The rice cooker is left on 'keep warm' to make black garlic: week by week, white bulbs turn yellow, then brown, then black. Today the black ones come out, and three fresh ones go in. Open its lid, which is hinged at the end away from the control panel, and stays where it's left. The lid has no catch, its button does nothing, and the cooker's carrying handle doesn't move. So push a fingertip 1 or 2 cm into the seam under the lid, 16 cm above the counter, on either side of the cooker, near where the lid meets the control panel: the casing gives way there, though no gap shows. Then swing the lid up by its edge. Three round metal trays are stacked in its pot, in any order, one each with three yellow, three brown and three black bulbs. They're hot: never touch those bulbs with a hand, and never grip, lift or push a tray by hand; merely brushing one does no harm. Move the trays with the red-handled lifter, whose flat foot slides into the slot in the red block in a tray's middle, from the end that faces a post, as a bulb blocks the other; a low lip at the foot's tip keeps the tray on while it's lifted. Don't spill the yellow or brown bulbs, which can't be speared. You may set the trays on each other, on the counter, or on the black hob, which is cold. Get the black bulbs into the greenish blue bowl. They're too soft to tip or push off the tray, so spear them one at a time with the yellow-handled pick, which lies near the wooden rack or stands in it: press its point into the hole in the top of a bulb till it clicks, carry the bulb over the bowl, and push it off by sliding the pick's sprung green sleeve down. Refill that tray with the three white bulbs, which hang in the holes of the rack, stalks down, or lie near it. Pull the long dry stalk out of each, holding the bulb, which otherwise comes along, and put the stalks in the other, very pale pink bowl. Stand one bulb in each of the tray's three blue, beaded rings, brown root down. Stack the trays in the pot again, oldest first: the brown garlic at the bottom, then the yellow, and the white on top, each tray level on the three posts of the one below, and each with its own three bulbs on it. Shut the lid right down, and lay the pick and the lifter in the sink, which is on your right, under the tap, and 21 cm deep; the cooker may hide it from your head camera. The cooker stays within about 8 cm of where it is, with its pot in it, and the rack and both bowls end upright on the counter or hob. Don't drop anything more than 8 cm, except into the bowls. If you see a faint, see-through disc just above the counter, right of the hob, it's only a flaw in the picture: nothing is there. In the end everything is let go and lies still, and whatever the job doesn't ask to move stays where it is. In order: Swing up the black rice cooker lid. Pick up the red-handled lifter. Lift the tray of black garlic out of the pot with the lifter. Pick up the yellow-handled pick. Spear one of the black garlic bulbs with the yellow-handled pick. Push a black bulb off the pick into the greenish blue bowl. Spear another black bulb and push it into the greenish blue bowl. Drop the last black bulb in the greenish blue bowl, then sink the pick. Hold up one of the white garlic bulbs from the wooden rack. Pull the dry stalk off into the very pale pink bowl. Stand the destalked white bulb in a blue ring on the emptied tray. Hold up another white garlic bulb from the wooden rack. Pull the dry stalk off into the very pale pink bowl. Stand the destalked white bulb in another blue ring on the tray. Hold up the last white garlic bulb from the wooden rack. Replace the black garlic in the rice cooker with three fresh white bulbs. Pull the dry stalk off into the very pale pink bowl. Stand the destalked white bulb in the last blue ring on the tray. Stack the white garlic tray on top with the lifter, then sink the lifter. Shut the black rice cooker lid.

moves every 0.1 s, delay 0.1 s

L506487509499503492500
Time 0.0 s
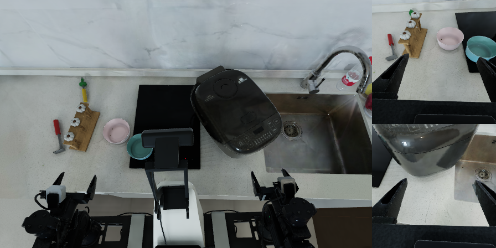C567 R568682286492542590600498509101 L406677284503531595600504496101

L514474518498507485500
L519468525497509483500
L520469527497509483500
L523472529496509484500
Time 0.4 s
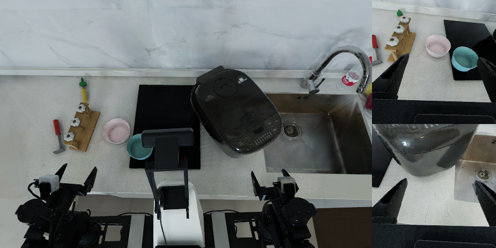C567 R568682286492542590600498509101 L410669291515532594598484490101

L527474530495510483500
L523479530495506486500
L525482528495506488500
L528486520496509489500
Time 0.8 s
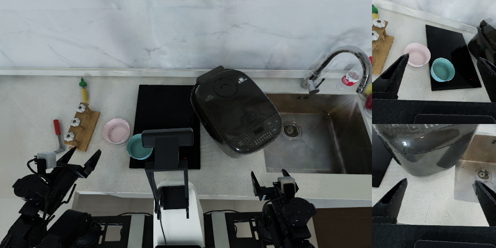C567 R568682286492542590600498509101 L418660303529532590591462484101

L531487519496509489500
L526489523495505489500
L529490521496507490500
L528493520495506491500
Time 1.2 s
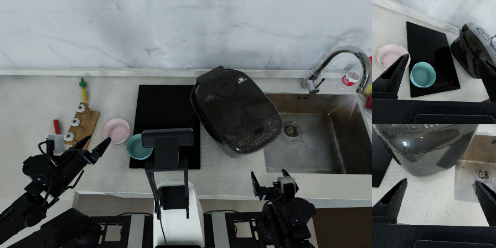C567 R568682286492542590600498509101 L429656311542531585582447479101

L533494519495506490500
L535494519495506490500
L537496516494507490500
L537497514494507490500
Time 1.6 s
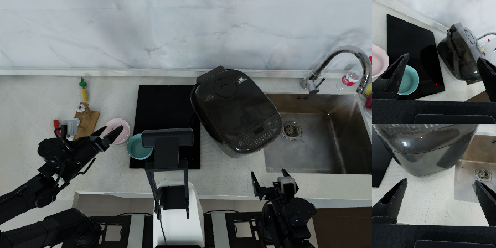C567 R568682286492542590600498509101 L440654319552530580572434478101

L538498514495507491500
L526499509497505495500
L527500506497504495500
L533500506495505492500
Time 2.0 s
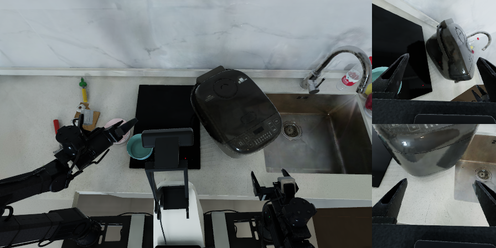C567 R568682286492542590600498509101 L451654324560529575563426479101

L540502507494507492500
L526502504496504495500
L527501502497504495500
L534501501496505493500
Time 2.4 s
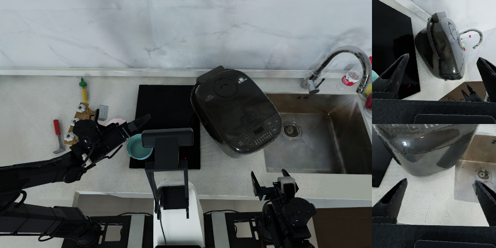C567 R568682286492542590600498509101 L462655326566528570555419481101

L541505501494506493500
L527504500496505496500
L527503499497504496500
L533502497495504494500
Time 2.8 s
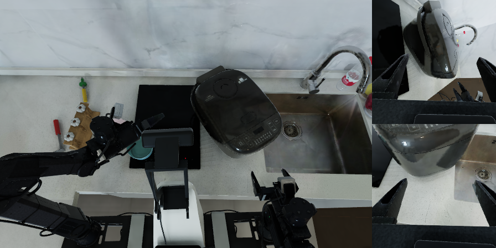C567 R568682286492542590600498509101 L474657327571527565547413484101

L541507495494506493500
L526505497497505496500
L526504495497504497500
L532504492495504495500
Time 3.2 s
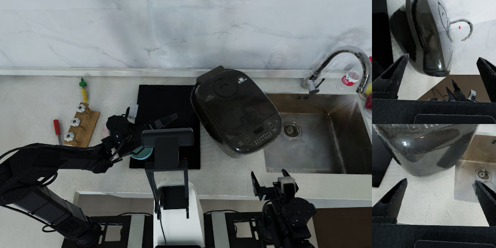C567 R568682286492542590600498509101 L485659327576526559540409488101

L540508489494506494500
L526507492496505497500
L525505491497504496500
L530504488496504494500
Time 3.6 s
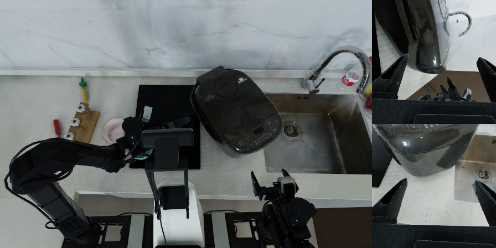C567 R568682286492542590600498509101 L496662324580525554534406492101

L538510484494506495500
L525508489496504498500
L524505488497504497500
L526504486496504495500
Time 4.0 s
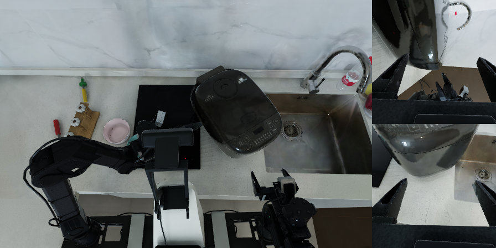C567 R568682286492542590600498509101 L506665320584524549529404497101

L528508483496505496500
L524509485496504497500
L520506491498503497500
L516505495499503498500
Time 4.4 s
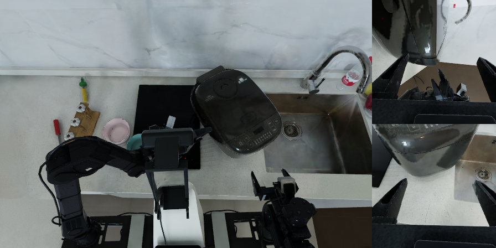C567 R568682286492542590600498509101 L515668316587522544524403502101

L513505497
L512503498
L511502497499502499500
L510502497
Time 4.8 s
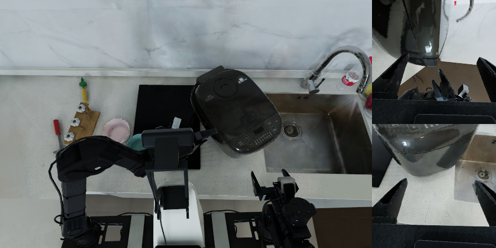C567 R568682286492542590600498509101 L519671316588522543523403502101

L509502497
L509503497499502499500
L508502497
L505500498
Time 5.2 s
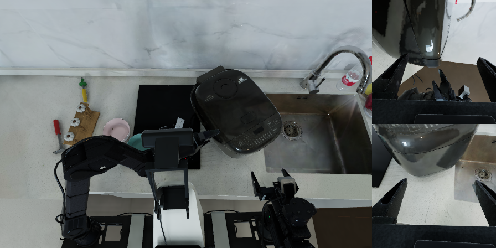C567 R568682286492542590600498509101 L522672316588522542522403504101

L503499498
L503498498
L503498498
L502499498
L502499498
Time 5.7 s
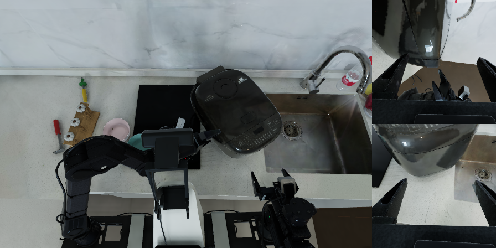C567 R568682286492542590600498509101 L522672316588522541522403504101

hold
hold
hold
hold
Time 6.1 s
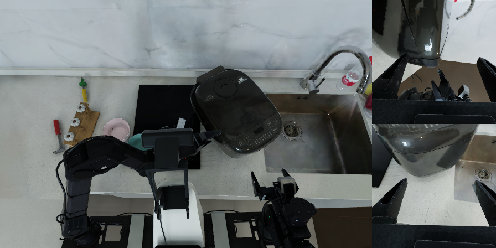C567 R568682286492542590600498509101 L523672315589521541522402503101

L503500500
L506499501
L507499501
L507499502501501500500
L507499502
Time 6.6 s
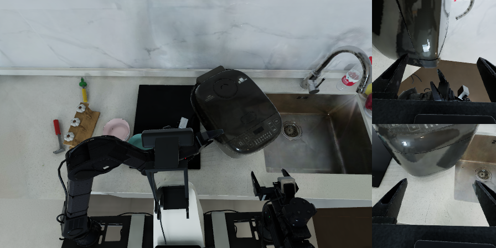C567 R568682286492542590600498509101 L525671316589521541521402503101

L507499502
L507499502
L508499502
L508499502501501500500
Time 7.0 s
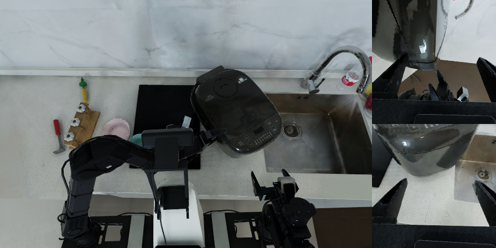C567 R568682286492542590600498509101 L528671316589520540521402503101

L506500502
L505500503
L505500504
L505501505
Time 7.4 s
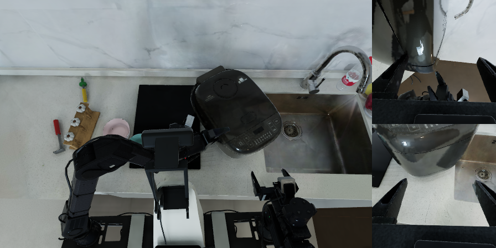C567 R568682286492542590600498509101 L530671317590520540521402502101

L505501506
L506501506
L506501506
L506501506
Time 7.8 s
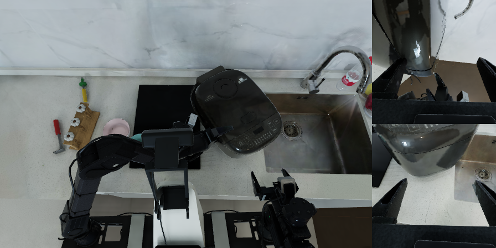C567 R568682286492542590600498509101 L533671318590520539521402502101

L505501506
L505502507
L504502507
L501502506
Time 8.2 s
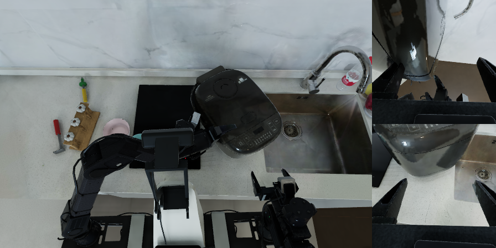C567 R568682286492542590600498509101 L535671320590520539521402502101

L499501504
L498501503
L498501503
L498501503
L498501503
L499501502
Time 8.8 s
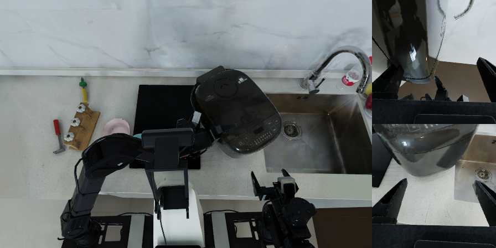C567 R568682286492542590600498509101 L536671321590520539521402502101

hold
hold
L498483501496499497500
L497466502491498492500
L493449509490497488500
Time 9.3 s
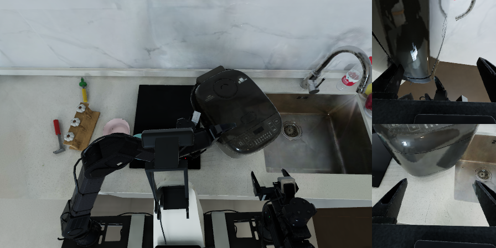C567 R568682286492542590600498509101 L535670321590522539521402507101

L489437516491496485500
L486422523493495480500
L489431520499495483500
L487430523499494483500
